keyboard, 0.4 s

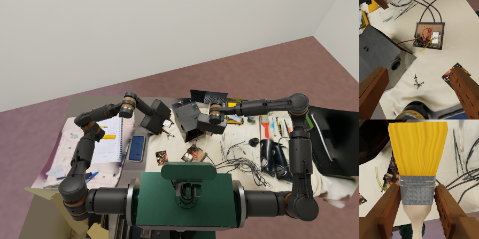R 173 1039 513, 1 100 0, 96 -1 -27, 27. L -37 941 496, 54 84 -6, -46 24 -85, 48. Camera 1237, 1 87 50, 100 -2 0

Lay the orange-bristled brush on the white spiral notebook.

R> a17 r11 s16 e12 l1 x27 L> x1
